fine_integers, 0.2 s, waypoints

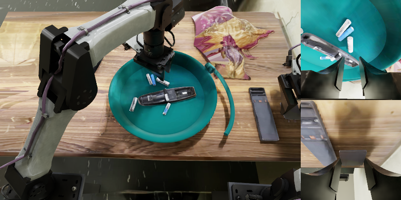R 261 -422 39, -7 0 -100, 4 -100 -1, 52. L 365 -12 65, 0 0 -100, 88 -48 0, 34. Camera 7 -1 599, 43 5 -90, 5 -100 -2
26059,-42212,3900,-31337,-590,1087,5211,36468,-1199,6540,27041,15970,-43,3404

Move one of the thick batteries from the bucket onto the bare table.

26210,-42197,3958,-31359,-563,930,1080,36468,-1199,6540,27041,15970,-43,3370
